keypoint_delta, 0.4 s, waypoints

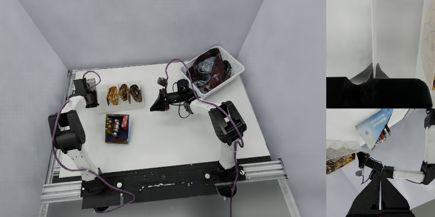R -70 829 462, -99 12 -11, 3 -53 -85, 0. L -423 951 560, -7 83 55, 99 0 13, 2. Camera 987, -1 87 48, 100 2 0

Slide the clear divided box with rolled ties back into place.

R500499498499501502499501502 L502498488495504494504504495
